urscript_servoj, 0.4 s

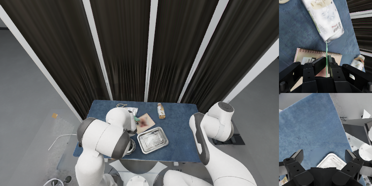R joints -14 -42 -9 -153 -6 112 51, 302 -388 329, 1 0 -100, -91 42 -1, 85. L joints -50 16 31 -138 -128 160 0, 513 92 103, 53 -37 -77, 63 -44 64, 7. Camera -42 9 1133, 64 2 -77, 5 -100 1
servoj([-0.2517, -0.7318, -0.1502, -2.6622, -0.1067, 1.9496, 0.8914]) # right
rq_move(0) # right
servoj([-0.8791, 0.2845, 0.5403, -2.4121, -2.2310, 2.7973, -0.0028]) # left
rq_move(233) # left

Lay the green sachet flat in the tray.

servoj([-0.8870, 0.2450, 0.5399, -2.4395, -2.1930, 2.8274, -0.0219]) # left
rq_move(255) # left
